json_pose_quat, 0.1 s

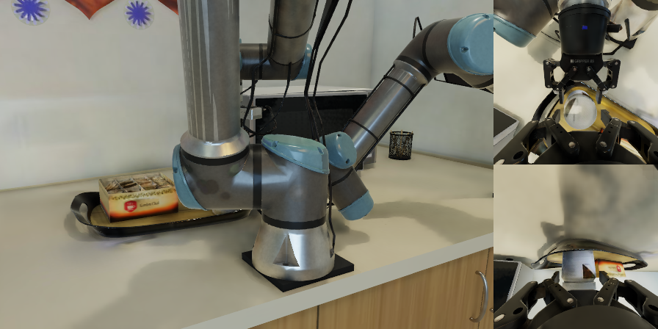R 303 367 72, 83 37 -41, -41 91 0, 87. L 320 374 105, 0 0 -100, -41 91 0, 87. Camera -603 833 372, 85 -47 -23, -49 -87 0
{"right": {"position": [0.303, 0.367, 0.072], "rotation": [0.529, -0.175, 0.823, 0.115], "gripper": 0.087}, "left": {"position": [0.320, 0.374, 0.105], "rotation": [0.000, 0.210, -0.978, -0.001], "gripper": 0.087}}

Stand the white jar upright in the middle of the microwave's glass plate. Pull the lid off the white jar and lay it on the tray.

{"right": {"position": [0.312, 0.371, 0.065], "rotation": [0.528, -0.175, 0.823, 0.114], "gripper": 0.088}, "left": {"position": [0.319, 0.374, 0.100], "rotation": [0.001, 0.210, -0.978, -0.002]}}
